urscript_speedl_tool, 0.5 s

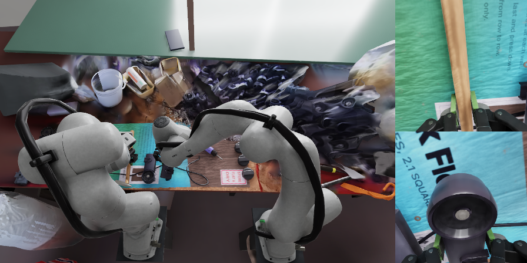R -162 1121 412, -2 99 -17, 99 0 -14, 57. L -375 1126 419, 0 100 0, 100 0 7, 21. Camera 1146, -1 88 48, 100 1 0

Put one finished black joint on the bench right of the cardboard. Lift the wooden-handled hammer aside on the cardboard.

speedl(in_tool([-0.025, 0.041, -0.162, 0.00, 0.00, 0.00]), a=5) # right
rq_move(204) # right
speedl(in_tool([0.023, 0.006, -0.142, 0.00, 0.00, 0.17]), a=5) # left
rq_move(255) # left
